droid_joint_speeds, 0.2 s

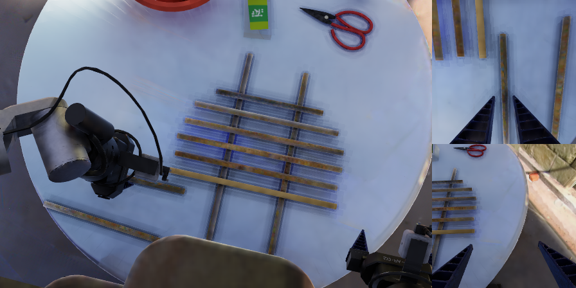R joints 42 -44 3 -145 -8 44 -57, 244 -315 131, 71 0 -71, 1 -100 0, 103. L joints -34 66 -56 -112 67 57 130, 267 184 46, -1 -32 -95, -100 2 0, 29. Camera 136 -15 1143, 21 5 -98, 21 -98 0

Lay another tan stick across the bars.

[0.00, 0.00, 0.00, 0.00, 0.00, 0.00, 0.00, 0.00, 0.08, 0.01, 0.06, 0.03, 0.01, 0.00, 0.09, 0.71]
